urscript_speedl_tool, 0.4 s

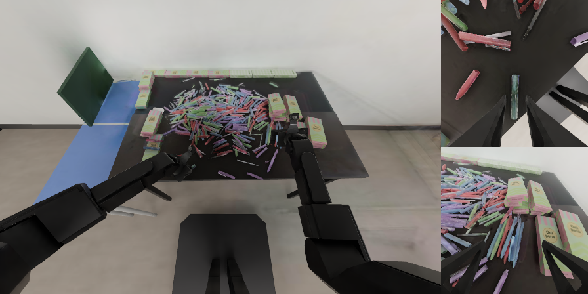R 296 523 382, 10 56 82, 99 -14 -3, 99. L -148 600 226, 25 94 24, 71 -1 -71, 33. Base. Camera 626, 0 87 50, 100 0 0

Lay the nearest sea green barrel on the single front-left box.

speedl(in_tool([0.000, 0.000, 0.000, 0.00, 0.00, 0.00]), a=5) # right
rq_move(2) # right
speedl(in_tool([-0.007, -0.001, 0.024, 0.00, 0.00, 0.00]), a=5) # left
rq_move(168) # left
set_base([0.000, 0.000, 0.000])
